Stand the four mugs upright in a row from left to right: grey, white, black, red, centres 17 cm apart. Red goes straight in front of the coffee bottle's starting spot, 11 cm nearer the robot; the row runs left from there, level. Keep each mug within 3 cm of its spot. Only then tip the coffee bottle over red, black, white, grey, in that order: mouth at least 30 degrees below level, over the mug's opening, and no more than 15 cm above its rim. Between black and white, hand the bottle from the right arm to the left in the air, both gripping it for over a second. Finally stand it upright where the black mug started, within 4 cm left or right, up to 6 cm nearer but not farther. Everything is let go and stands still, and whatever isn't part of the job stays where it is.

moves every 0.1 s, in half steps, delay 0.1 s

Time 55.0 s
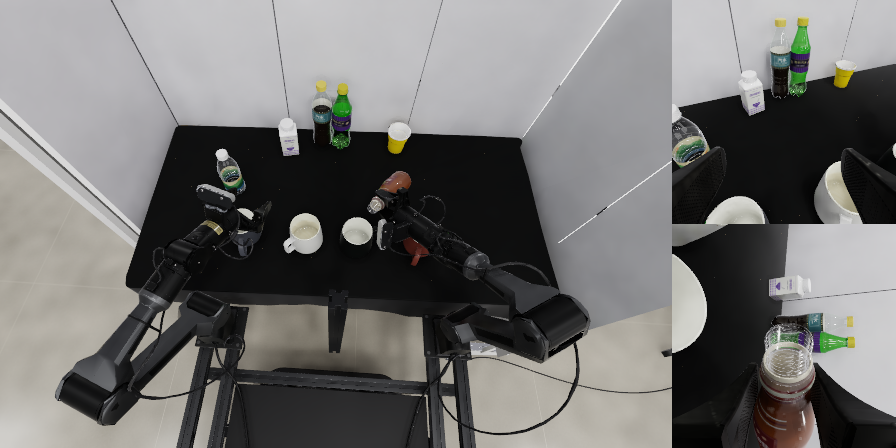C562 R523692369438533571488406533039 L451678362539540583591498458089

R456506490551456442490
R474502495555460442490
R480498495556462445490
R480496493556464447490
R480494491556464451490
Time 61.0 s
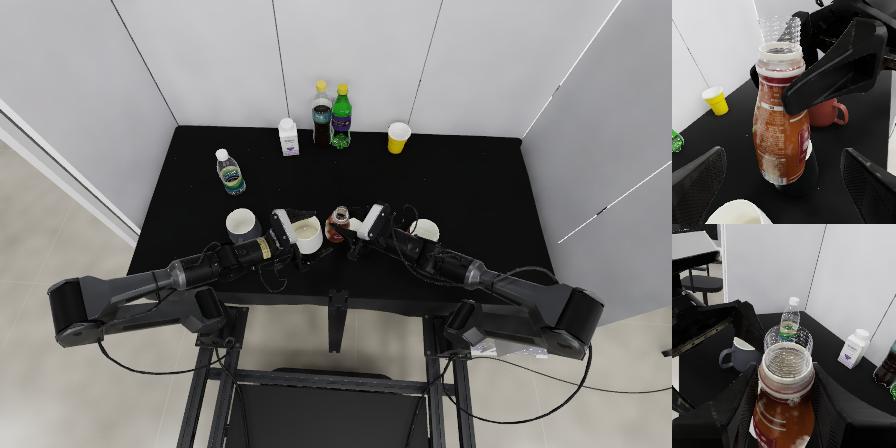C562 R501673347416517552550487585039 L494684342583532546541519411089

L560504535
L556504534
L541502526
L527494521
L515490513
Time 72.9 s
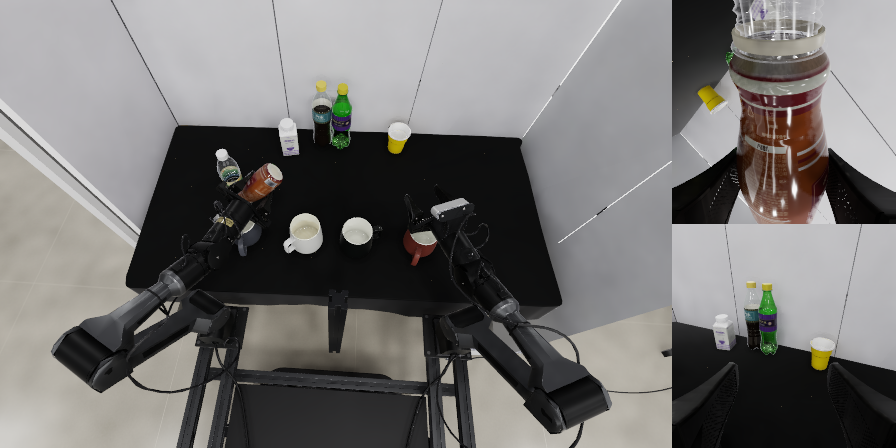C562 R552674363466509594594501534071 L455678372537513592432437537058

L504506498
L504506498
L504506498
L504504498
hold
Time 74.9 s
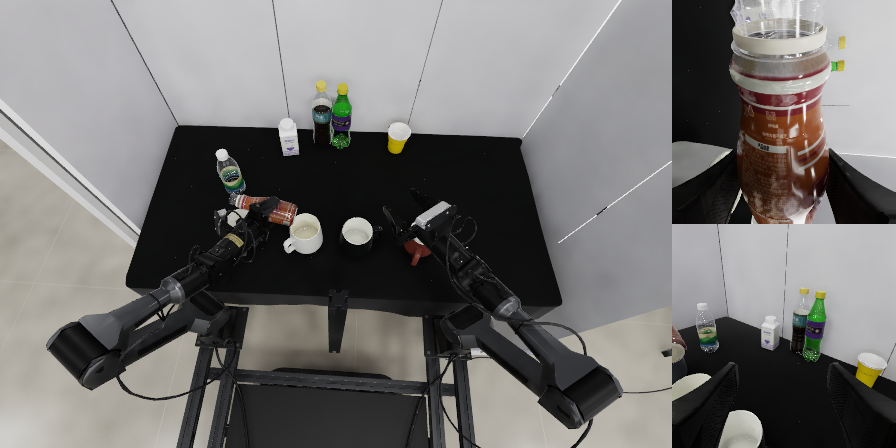C562 R536671356443508582582498557071 L463692363552525581526404513058

R459492472502478494500 L561496485549546572490
R459494472500478494500 L575488487551548570490
R459496470500478492500 L583482486555552566490
R461496470500478492500 L585482482557552564490
R465498472500480492500 L585484480559552557490
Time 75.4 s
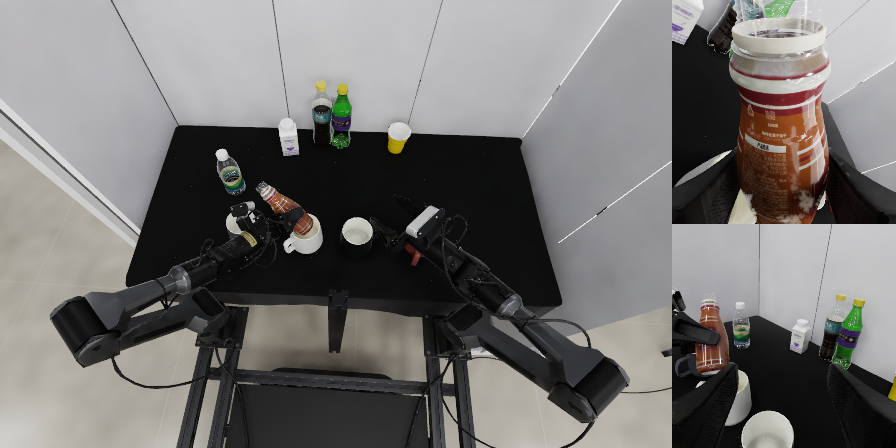C562 R527670349430509571571495570071 L476691360565529570566432467058

R465500470500480492500 L587486474561554557490
R465500468502480490500 L589488470564554555490
R465500468502480490500 L589488466566554551490
R469502471500482490500 L584492462566552547490
R471504473500484490500 L582492460564550543490
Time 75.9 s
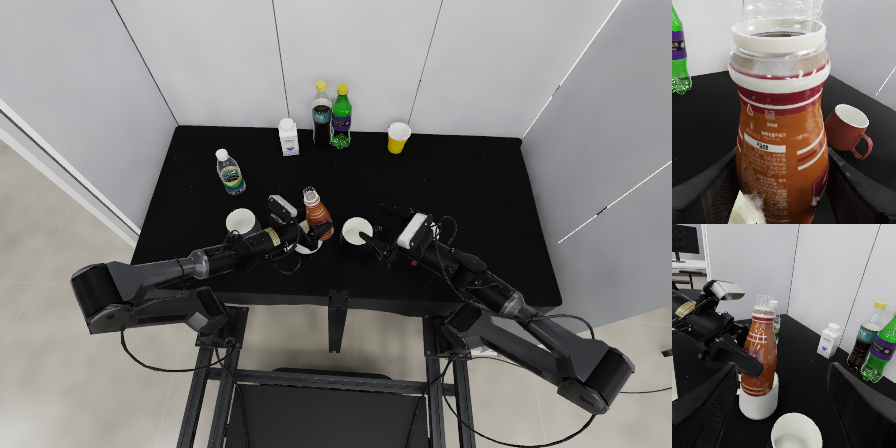C562 R520669341420511559558491581071 L494691355576533555562482424058

R479506481500488492500 L565490467551540530490
R485506489500492492500 L547490474539530520490
R494504500 L523494485520516509490
R496502504 L512494491512508503490
R496502506 L506494496504504498490
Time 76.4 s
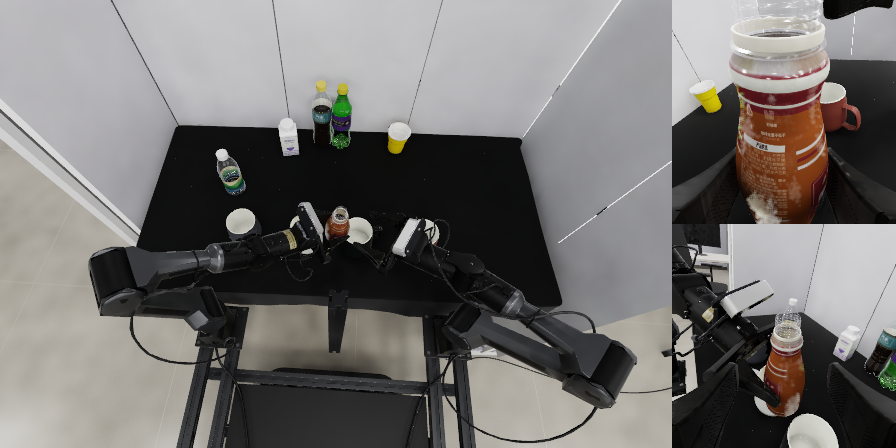C562 R516669337415515551550488586071 L505690349582535546542518411058

R496500506 L504492496
R498500508 L504492496
R498500508 L502492498
R500502508 L502492500
R502502506 L500494500
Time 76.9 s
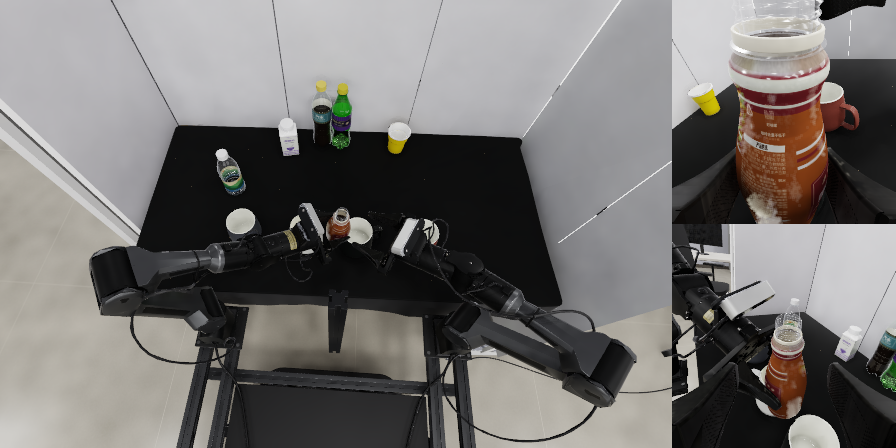C562 R516669337415515551550488586071 L505690349582534545541518411058

R502500504 L500496500
hold
hold
hold
hold
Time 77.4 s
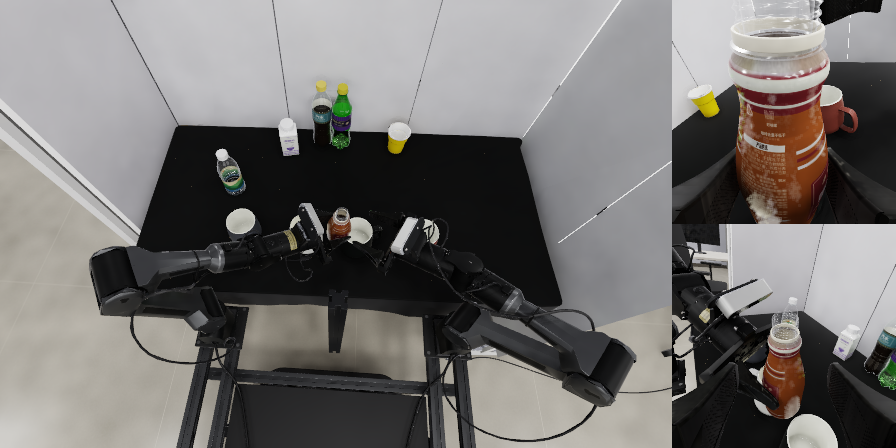C562 R516669337416515552551488585071 L505690349583534545541518411058

R486500505500498502500
R472500507500496502500
R453500518500494504500
R439498525500494504500
R439502531502498504500
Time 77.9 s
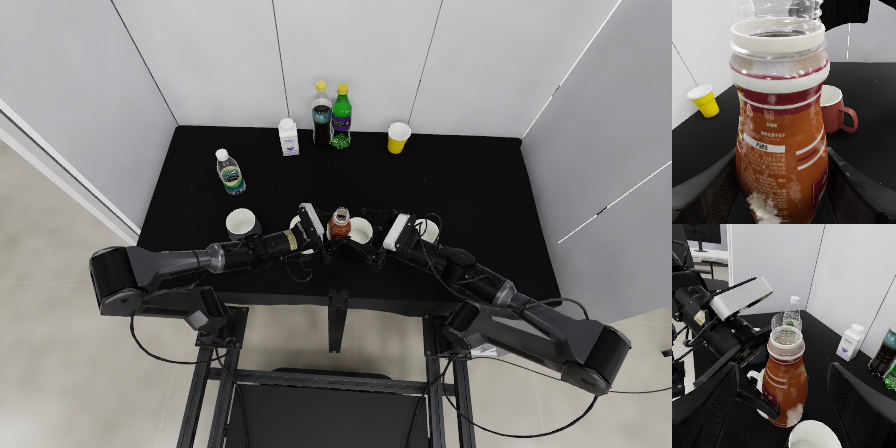C562 R510671341415517551549490586071 L505690349583534545541518411058

R445502532504502504500
R463502526504504504500
R477498519506502504500
R486494509
R492488500504498504500
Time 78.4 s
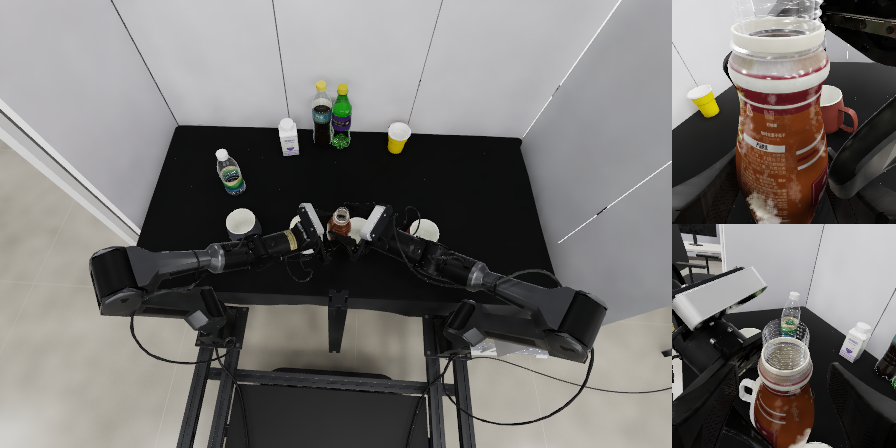C562 R502675346417519552551489586071 L505690349583534545541518411058

R496488498504500504460
R496490496502500504460
R498492498502500504460
R498492498502498504462
R498494498502498504462
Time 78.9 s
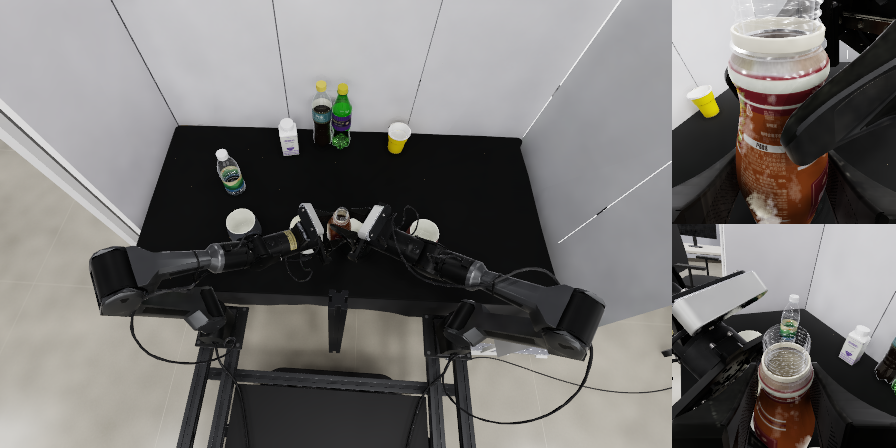C562 R502674346417518552551489585039 L505690349583534545541518411058

R498494498502498504462
R498494498
R500494498
R500494498
R500496498
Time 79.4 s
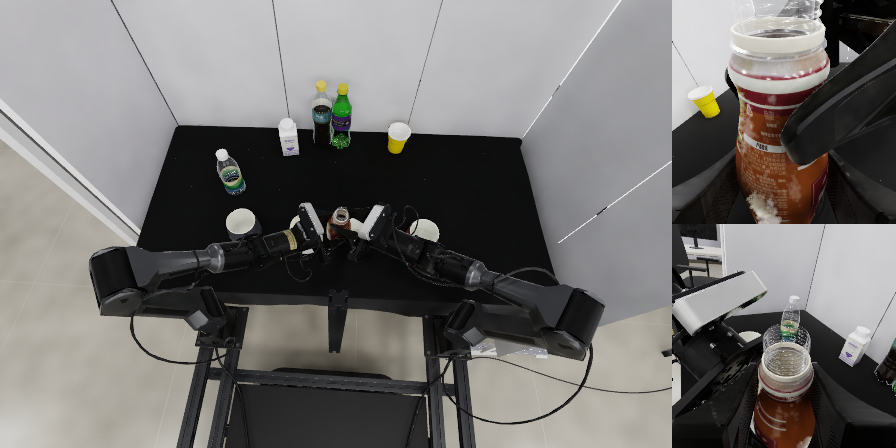C562 R502674346416517552551489585039 L505689349583533545541518411058

R500496498
R500496498
hold
hold
L500502500500500502526
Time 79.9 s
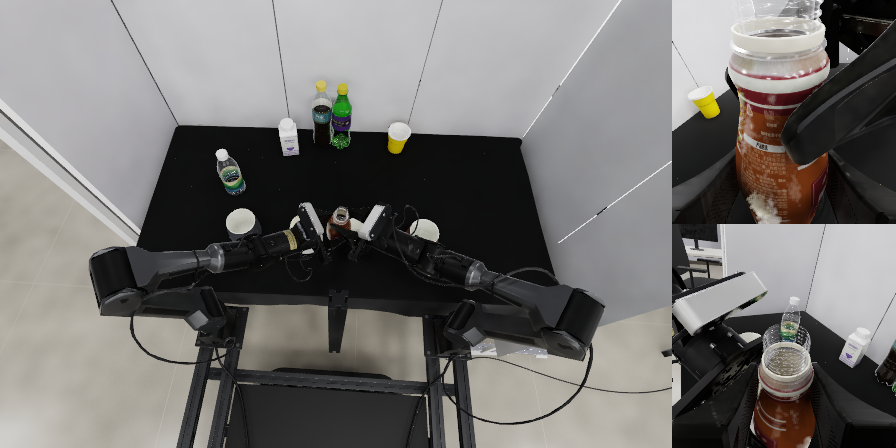C562 R502674346416516552551489585039 L505689349583533545541518411058

L500502500500500502526
L500502498500500502521
L498508498
L498510498
L498510496
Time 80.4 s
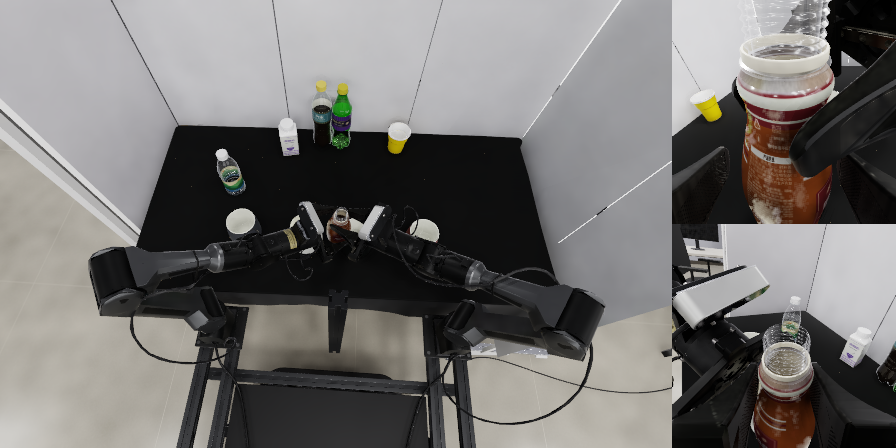C562 R502674346416517552550489586039 L506688349583532545542519411083

L498510496
L498510496
L498508498
L498508498
L500506498
